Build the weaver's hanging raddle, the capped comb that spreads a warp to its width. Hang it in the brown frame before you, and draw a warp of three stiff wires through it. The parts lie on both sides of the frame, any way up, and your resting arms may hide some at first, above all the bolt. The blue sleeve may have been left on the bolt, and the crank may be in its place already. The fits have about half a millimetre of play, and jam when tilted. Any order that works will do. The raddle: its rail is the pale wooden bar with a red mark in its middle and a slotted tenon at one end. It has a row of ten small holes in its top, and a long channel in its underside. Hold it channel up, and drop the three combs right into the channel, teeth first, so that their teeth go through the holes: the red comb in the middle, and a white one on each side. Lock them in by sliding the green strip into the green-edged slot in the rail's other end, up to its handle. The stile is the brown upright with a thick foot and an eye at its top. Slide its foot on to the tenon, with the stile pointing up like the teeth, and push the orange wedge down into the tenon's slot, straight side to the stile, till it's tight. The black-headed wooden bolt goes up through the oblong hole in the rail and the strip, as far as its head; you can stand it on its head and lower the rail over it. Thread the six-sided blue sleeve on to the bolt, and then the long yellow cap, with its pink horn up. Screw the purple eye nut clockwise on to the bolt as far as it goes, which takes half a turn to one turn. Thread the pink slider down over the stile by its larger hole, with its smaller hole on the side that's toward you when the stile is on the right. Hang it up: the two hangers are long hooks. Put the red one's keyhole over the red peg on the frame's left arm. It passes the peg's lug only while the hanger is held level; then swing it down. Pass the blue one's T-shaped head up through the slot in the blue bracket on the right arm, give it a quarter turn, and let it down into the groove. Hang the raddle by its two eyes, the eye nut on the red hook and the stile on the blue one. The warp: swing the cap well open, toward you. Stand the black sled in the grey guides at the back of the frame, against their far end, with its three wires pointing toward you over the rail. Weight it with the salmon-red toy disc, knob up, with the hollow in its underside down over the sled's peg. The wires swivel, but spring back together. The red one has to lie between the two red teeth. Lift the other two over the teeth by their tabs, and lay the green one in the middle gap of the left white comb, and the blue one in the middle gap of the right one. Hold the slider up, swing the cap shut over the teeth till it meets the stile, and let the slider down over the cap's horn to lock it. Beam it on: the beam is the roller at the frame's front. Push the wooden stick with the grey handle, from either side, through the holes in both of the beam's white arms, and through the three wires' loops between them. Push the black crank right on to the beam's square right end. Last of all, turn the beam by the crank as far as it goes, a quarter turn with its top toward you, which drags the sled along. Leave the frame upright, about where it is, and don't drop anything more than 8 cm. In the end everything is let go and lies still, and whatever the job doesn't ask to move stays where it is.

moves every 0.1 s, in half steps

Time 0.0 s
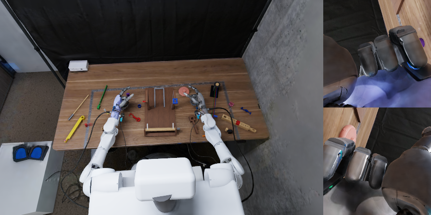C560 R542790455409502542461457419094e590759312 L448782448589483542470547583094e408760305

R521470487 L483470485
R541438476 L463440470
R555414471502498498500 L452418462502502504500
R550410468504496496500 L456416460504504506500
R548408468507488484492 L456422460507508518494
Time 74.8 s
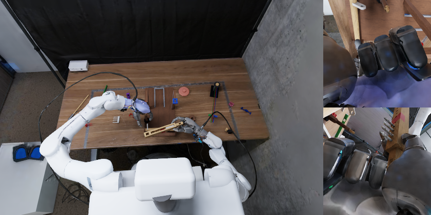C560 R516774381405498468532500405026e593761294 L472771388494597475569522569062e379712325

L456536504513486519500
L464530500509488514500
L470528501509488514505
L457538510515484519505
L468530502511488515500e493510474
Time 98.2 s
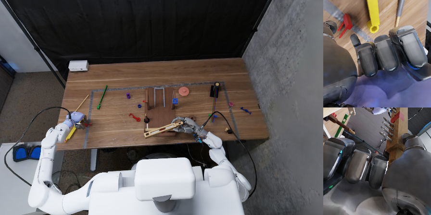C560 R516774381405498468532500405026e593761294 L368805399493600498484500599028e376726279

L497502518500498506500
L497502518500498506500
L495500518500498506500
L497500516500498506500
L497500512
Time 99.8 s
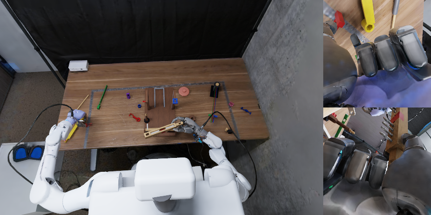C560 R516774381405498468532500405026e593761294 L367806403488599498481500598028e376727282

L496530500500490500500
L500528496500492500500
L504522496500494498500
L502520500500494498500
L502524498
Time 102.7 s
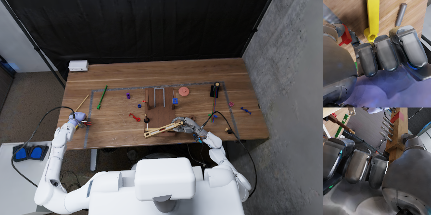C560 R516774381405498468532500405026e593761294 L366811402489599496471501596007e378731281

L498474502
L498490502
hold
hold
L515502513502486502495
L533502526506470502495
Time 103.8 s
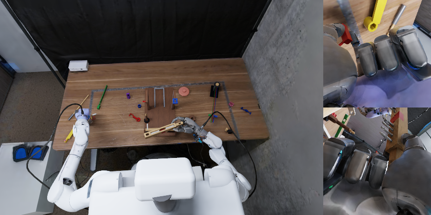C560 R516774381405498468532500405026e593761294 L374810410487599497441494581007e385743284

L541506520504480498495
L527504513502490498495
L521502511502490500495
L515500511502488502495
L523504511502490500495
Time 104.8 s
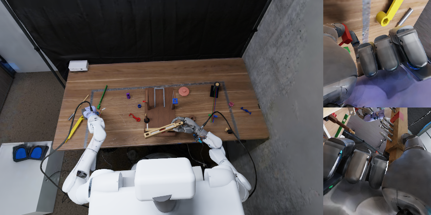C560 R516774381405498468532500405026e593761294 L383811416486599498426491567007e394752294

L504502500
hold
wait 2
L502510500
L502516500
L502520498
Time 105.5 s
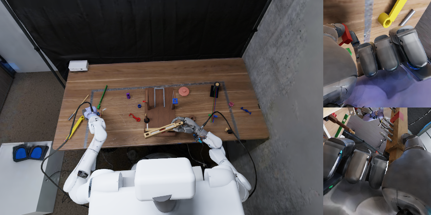C560 R516774381405498468532500405026e593761294 L383812416486599498426491567007e395753295

L500518498
L502518498
L500512498
L502514498
L500514500
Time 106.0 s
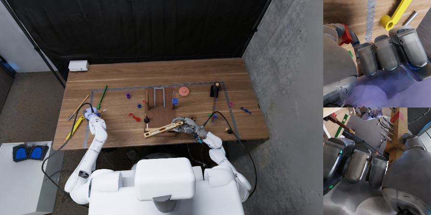C560 R516774381405498468532500405026e593761294 L383815416486599499426491567007e396754294

L502512498
L500506498
hold
hold
L500502500500500500514
L500502500500500500508
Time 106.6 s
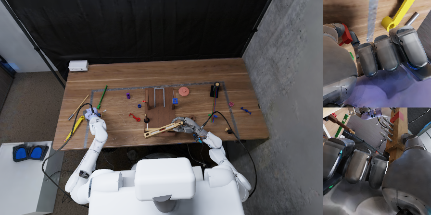C560 R516774381405498468532500405026e593761294 L383816416486599498426491567009e397754294

hold
hold
hold
hold
L500500496500500500510
L498498494500500500510
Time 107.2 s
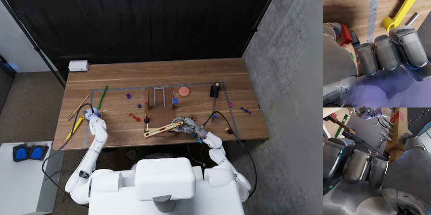C560 R516774381405498468532500405026e593761294 L383817415486599498426491567017e397754294

L498496496500500500505
L496494500
L496496500
L496496500
L496496500
hold
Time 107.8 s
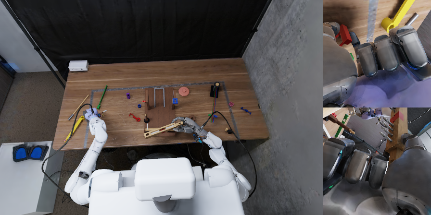C560 R516774381405498468532500405026e593761294 L383816415486599498426491567019e396754294

hold
hold
L502480500
L506458500
L504450504508500494500
L500456502515502487500
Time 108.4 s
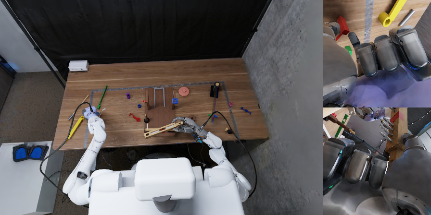C560 R516774381405498468532500405026e593761294 L384810415488599500426492566019e395753293

L492474494519502479500
L484484493523502475500
L480492491525500473505
L479492489525500473505
L479494489525500473500
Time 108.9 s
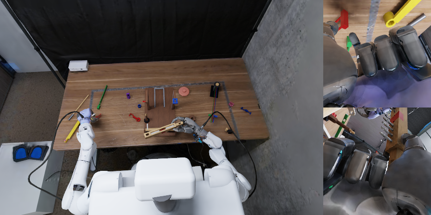C560 R516774381405498468532500405026e593761294 L383806414515596522426496568023e397754278

L477496487525500473500
L477500487523500473500
L475500487523500473500
L477500487523500473500
L477504487523500473500
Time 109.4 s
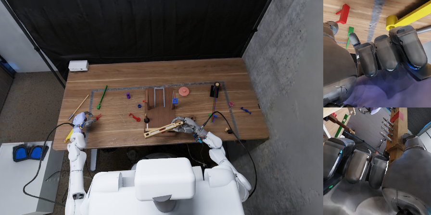C560 R516774381405498468532500405026e593761294 L381805412539582542427499569023e401756269

L482506491513500485500
L488508493
hold
hold
hold
L508514508500496498500
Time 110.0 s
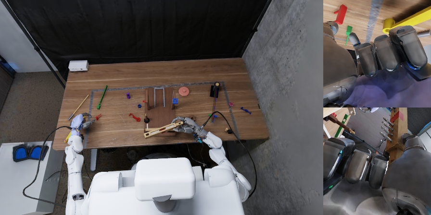C560 R516774381405498468532500405026e593761294 L379805411542579544427500569023e401756269

L513526515500494498500
L515524511
L515520511500498500500
L512520511
L515522511500496498500
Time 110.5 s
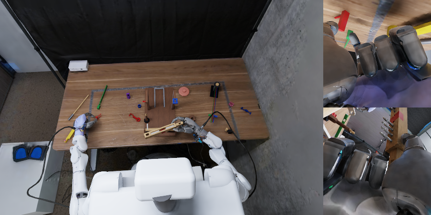C560 R516774381405498468532500405026e593761294 L381810414541579547425500566023e404759271

L510518508
L510514506
L508514506
L510514506500498500500
L510508508500498500490
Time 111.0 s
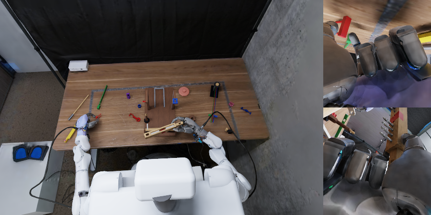C560 R516774381405498468532500405026e593761294 L383813415540578548423500564022e406760273

L510504508500498500490
L506500506
L506500504
L504500502
L504500502
L504502502
L504502502
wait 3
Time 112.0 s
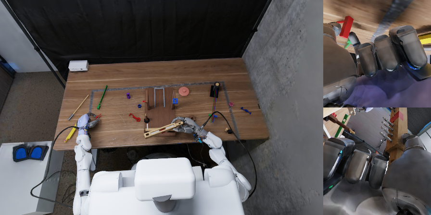C560 R516774381405498468532500405026e593761294 L384814416540578548423500564016e407761274

hold
hold
L500500500500500500484
L500500500500500500484
L500500500500500500495
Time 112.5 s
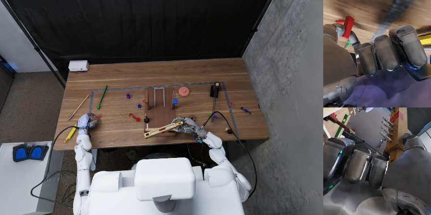C560 R516774381405498468532500405026e593761294 L384814416540578548423500564007e407761274

L500500500500500500495
L500500500500500500495
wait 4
L500486500
L500470500
L498458500
L496458500
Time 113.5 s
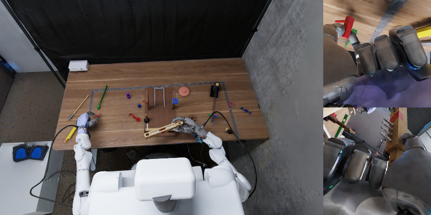C560 R516774381405498468532500405026e593761294 L384810416540578548423501564007e407760273

L496472500
L498488500
L498498498
L496498498
L496498498
L498498498
hold
hold
L496498500
L496498500
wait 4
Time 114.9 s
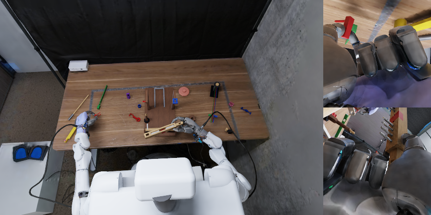C560 R516774381405498468532500405026e593761294 L384806416540578548423500564006e406760272

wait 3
L510472508503498484496
L517446517508494468496
L517428527512492465496
L517426527512492465496
L521426529510490466496
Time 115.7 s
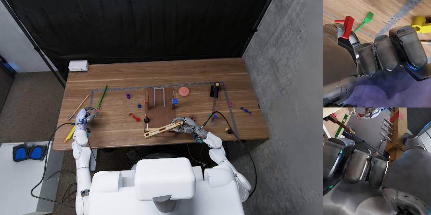C560 R516774381405498468532500405026e593761294 L388794421557562555422518560006e410762275

L525426531508486464496
L534432538502480468496
L540438540495476474496
L552458535491474488496
L557480527484472499496
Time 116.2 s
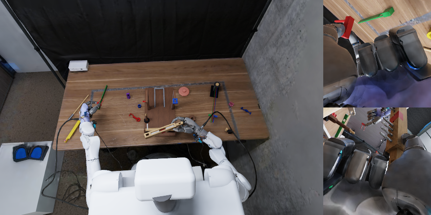C560 R516774381405498468532500405026e593761294 L394782428554554565416536540006e419767284

L560508511482476509496
L560520501483480517496
L555540485483480521496
L557548475485482523496
L554552465487484523496
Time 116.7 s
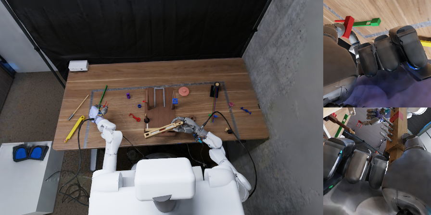C560 R516774381405498468532500405026e593761294 L403790424528571565404523516006e429769290

L548552456489486521496
L538548458489490517496
L534546454493492516496
L531540445497492516496e573502449
L533546442495494514496e577498444
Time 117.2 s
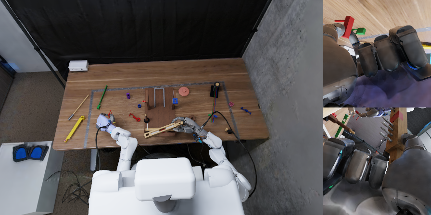C560 R516774381405498468532500405026e593761294 L409798414509577564400508505006e441771283

L526536459496496508496
L518526465498496506496
L514516467502498506496
Re500500502 L513514479e517496477
L511512483500498502496e519496483
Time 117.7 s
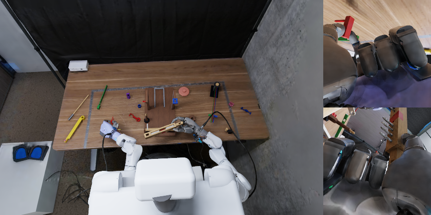C560 R516774381405498468532500405026e593761294 L413805405503578563400502502006e450769275

Re500500502 L506504490e504498492
L507510484
Re500500502 L504502490e496500492
L507504488500500502496
Re500500502 L504500494e498500496
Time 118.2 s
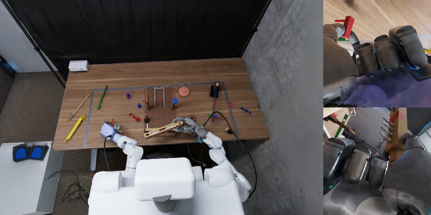C560 R516774381405498468532499405026e593761294 L414806402501578563400500501006e450769272

L506504492
L506504490500500502496
Re500500502 L506502492e500498494
L508504492500500502496
L507504488
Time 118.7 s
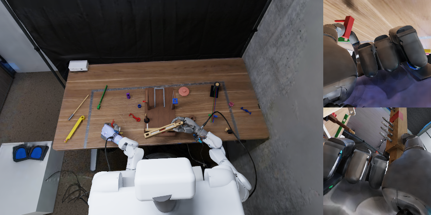C560 R516774381405498468532500405026e594761294 L414807400499578563400499501006e450769271

Re498500500 L506506490e500498492
L508504492500498502496
L506500494
L506502496
L504500498
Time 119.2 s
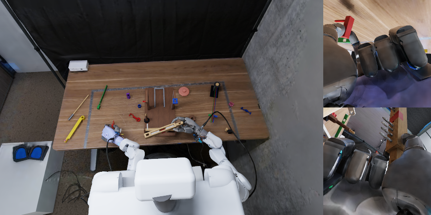C560 R516774381405498468532500405026e594761294 L415808399498578563400497500006e451768269

L504500500
L504500500
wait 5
Re500500502 Le490502500
L500508500
L498512502
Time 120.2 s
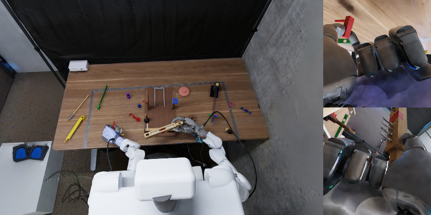C560 R516774381405498468532500405026e593761294 L416809398498578563400497500006e450768269

Re500500502 L498510502e498500500
L496510500
L496510502
L496514500
Re500500502 L496508500e498500500
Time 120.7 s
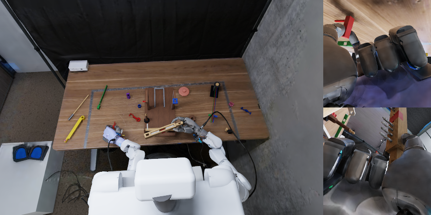C560 R516774381405498468532500405026e593761294 L416812399498578563400498500006e450768269

L496508500
L496510500
L496508500
L496504500
hold
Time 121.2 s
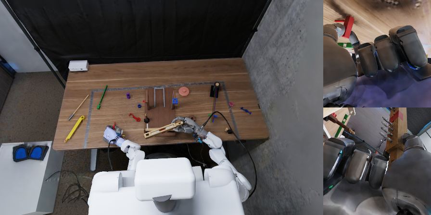C560 R516774381405498468532500405026e594761294 L416813398498578563400497500006e450768269

hold
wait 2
L498500500502500500514
L498500502502500500508
L498502498
hold
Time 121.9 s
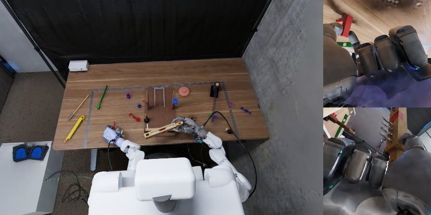C560 R516774381405498468532500405026e594761294 L416813399498577563400497500012e450768269

hold
hold
L500500496500500500510
L502500492500500500510
L500500496500500500505
L502498500
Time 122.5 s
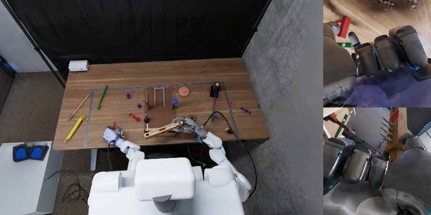C560 R516774381405498468532500405026e594761294 L416814398498577563400497500019e450768268

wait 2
L501482486
L501466472
L488450461498508504500
L474442457498518506500
L460438452497526512500
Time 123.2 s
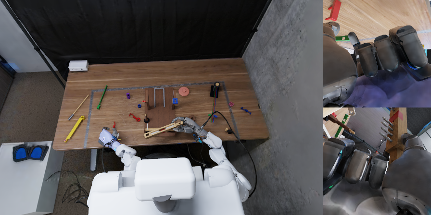C560 R516774381405498468532500405026e594761294 L412804390501579562401494509019e441765258

L452440450495532516500e398454411
L454440452497534518500e406440407
L460446452501532520500
L468452454503530524500
L472458455505528526500
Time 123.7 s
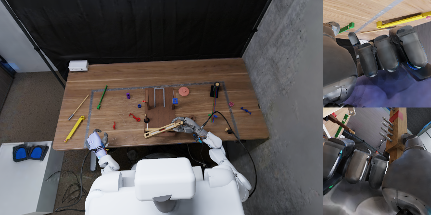C560 R516774381405498468532500405026e594761294 L404791378505579561410477537019e419749237

L482464459507528528500
L486470461507526530500
L492478464507524530500
L494482466507524530500
L500486468507522530500
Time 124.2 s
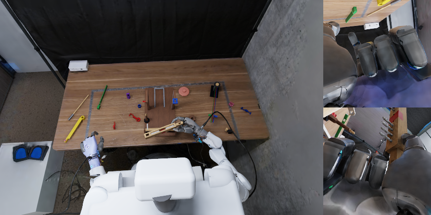C560 R516774381405498468532500405026e594761294 L403783370499574567429453552019e409733226

L501488470506522532500
L507494474506522532500
L507496476506520532500
L511500481506518532505
L511500483506518532505
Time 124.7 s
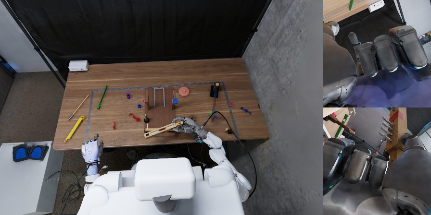C560 R516774381405498468532500405026e594761294 L405780364491568573457431558022e403725225

L513504485506518532500
L513506485506518532500
L513508489506518532500
L512510491504518534500
L514510493504516534500e496504506
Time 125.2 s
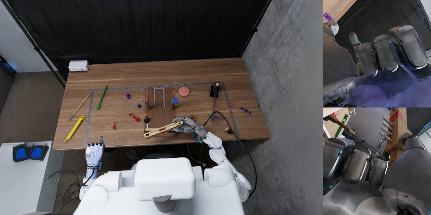C560 R516774381405498468532500405026e594761294 L410780361484559579490419558023e399723227

L514510495504516534500e500508506
L510512500506516534500
L510512502506516534500
L512514505504516534500
L514516505502516534500
